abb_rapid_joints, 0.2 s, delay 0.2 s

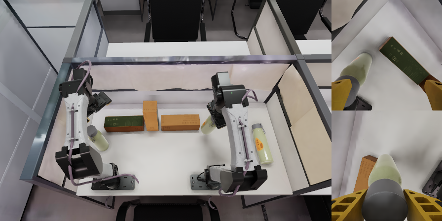R joints 5 71 89 -95 7 74, 206 -230 273, 23 -9 -97, -91 -37 -18, 45. L joints 12 80 85 -82 -1 -34, 261 289 234, 22 7 -97, 71 -70 11, 93. Camera -190 -33 992, 51 2 -86, 0 -100 -2
T_ROB_R: MoveAbsJ [4.8,71.3,88.5,-94.6,6.7,73.7], vmax, fine, tool0;
T_ROB_R: g_MoveTo 44.7;
T_ROB_L: MoveAbsJ [11.5,79.7,85.0,-82.1,-0.9,-33.8], vmax, fine, tool0;
T_ROB_L: g_MoveTo 92.9;

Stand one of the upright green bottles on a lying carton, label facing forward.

T_ROB_R: MoveAbsJ [8.6,75.1,96.2,-94.9,3.6,53.8], vmax, fine, tool0;
T_ROB_R: g_MoveTo 0.0;
T_ROB_L: MoveAbsJ [25.5,65.8,79.9,-86.7,9.0,2.5], vmax, fine, tool0;
T_ROB_L: g_MoveTo 93.7;
